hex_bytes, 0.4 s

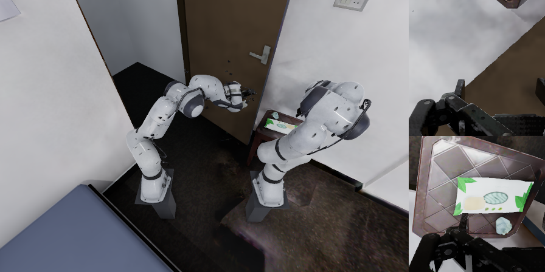R 630 930 874, -24 94 26, -93 -29 21, 87. L 328 923 1111, 80 39 45, -56 75 35, 85. Camera 1144, -1 78 62, 100 2 0

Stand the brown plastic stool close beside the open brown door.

7BE58298A62E8308D1014A129277C28C082A6FC080
